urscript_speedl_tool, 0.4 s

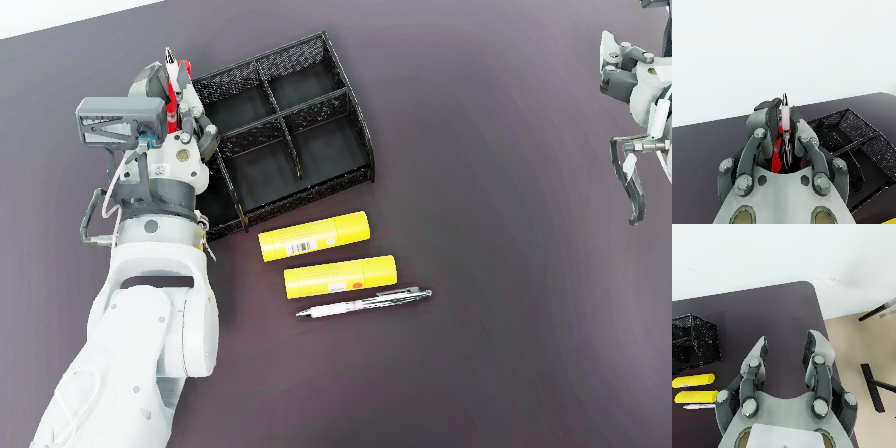R 267 701 384, -9 56 82, 99 1 11, 51. L -155 762 378, 0 1 100, 100 -4 0, 10. Camera 914, 0 96 29, 100 0 0

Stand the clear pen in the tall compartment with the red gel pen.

speedl(in_tool([0.000, 0.000, 0.000, 0.00, 0.00, 0.00]), a=5) # right
rq_move(148) # right
speedl(in_tool([-0.025, 0.001, -0.005, 0.00, 0.00, 0.00]), a=5) # left
rq_move(255) # left
